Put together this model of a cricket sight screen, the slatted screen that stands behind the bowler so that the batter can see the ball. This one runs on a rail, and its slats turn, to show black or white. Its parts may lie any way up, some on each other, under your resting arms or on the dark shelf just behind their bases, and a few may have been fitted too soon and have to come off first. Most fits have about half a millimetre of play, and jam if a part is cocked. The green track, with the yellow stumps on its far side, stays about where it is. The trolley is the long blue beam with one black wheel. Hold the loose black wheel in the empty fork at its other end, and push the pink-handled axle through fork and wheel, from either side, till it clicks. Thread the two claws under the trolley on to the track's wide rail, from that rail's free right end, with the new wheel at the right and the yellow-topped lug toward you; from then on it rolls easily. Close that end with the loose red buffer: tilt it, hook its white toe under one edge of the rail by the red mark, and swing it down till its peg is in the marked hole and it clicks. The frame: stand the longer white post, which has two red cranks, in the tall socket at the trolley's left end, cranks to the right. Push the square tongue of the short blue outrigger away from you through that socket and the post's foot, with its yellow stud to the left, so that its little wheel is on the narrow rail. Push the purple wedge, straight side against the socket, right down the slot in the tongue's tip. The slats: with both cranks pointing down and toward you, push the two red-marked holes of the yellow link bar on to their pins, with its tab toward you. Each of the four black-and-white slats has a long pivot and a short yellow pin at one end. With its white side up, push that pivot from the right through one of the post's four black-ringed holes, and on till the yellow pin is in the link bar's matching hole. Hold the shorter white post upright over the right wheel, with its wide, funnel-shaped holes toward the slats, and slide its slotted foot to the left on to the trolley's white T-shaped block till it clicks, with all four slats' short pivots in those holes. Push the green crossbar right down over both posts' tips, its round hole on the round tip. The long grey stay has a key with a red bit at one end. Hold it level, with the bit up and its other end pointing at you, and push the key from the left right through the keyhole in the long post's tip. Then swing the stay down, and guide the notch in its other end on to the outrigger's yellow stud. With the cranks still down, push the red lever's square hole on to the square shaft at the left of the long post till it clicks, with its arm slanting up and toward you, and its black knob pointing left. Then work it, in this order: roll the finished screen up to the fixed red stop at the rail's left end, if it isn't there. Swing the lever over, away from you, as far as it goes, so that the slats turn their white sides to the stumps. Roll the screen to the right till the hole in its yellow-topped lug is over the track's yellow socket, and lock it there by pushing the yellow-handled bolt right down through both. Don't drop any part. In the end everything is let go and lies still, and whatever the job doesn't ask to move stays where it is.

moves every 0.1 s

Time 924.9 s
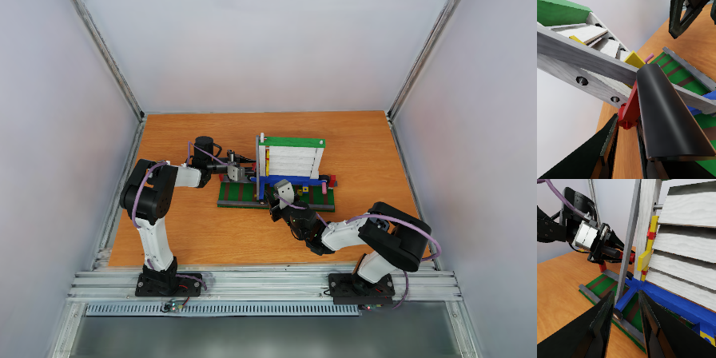C559 R503702363448520583584500553031 L491705390596520517497574433022

L510501497
L510501497499500500490
L510501497
L509501497
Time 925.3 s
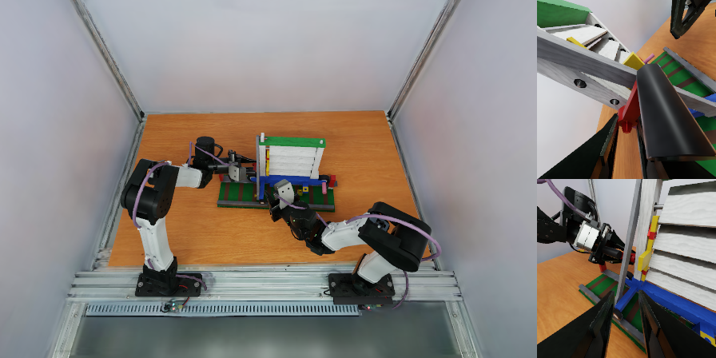C559 R503702363448520583584500553031 L491705390596520518497574433022

L509501496
L509501496
L509501496
L509501496
L509501496
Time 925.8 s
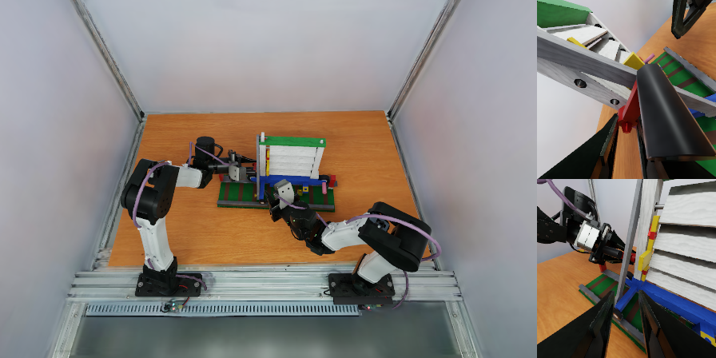C559 R503702363448520583584500553031 L492705390596520518497574433022

L508501496
L508501495
L508501494
L508501494
L508502494
L508501494
L508502494
L504502495500502501490
L500502496501502501490
L495503495
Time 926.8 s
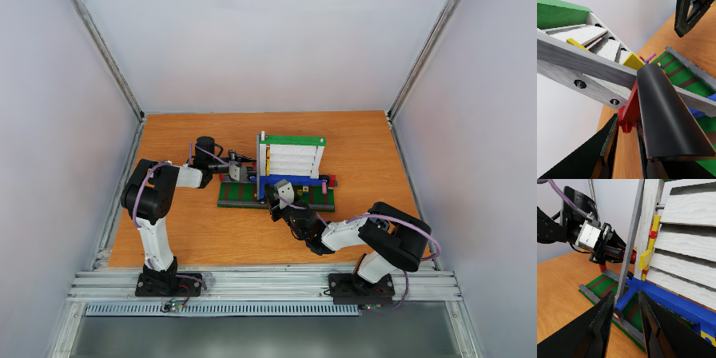C559 R503702363448520583584500553031 L492705391596520519498574433022

L491503495501503501490
L484504495
L476504496
L470504497
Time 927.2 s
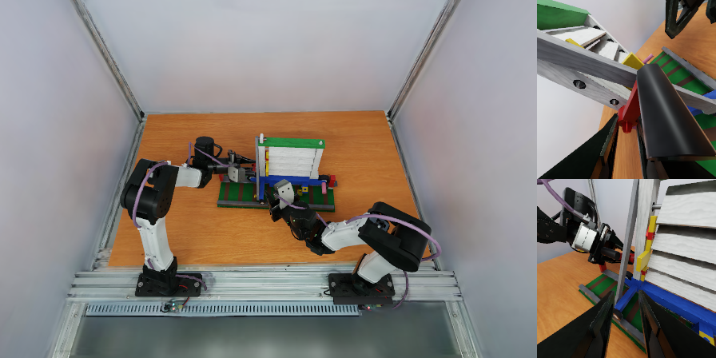C559 R503702363448520583584500553031 L491705390597520517495576436022

L464504498
L462504498497499501490
L464504498497499501490
L466504498497499502490
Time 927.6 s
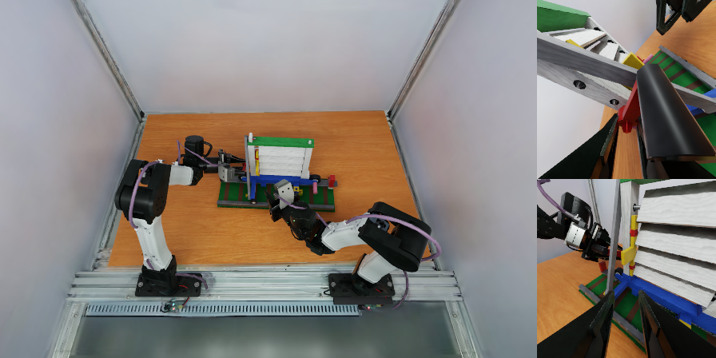C559 R503702363448520583584500553031 L482705390597519516496577436022

L468504498497499502490
L470504499497498502490
L473503499497498502490
L477503499497497502490
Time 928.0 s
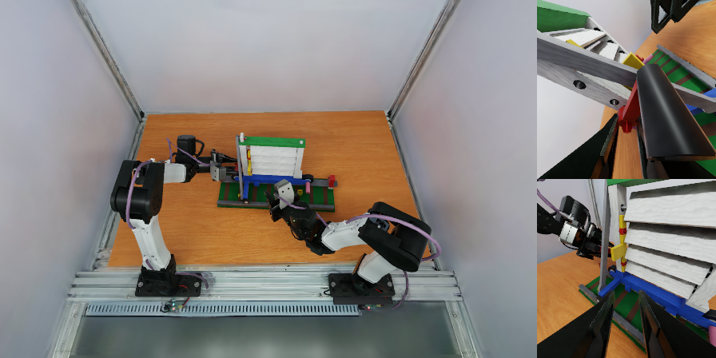C559 R503702363448520583584500553031 L476705391597519515495577436022

L480503500497497502490
L482503500497497502490
L483503500497497502490
L483503500497497502490
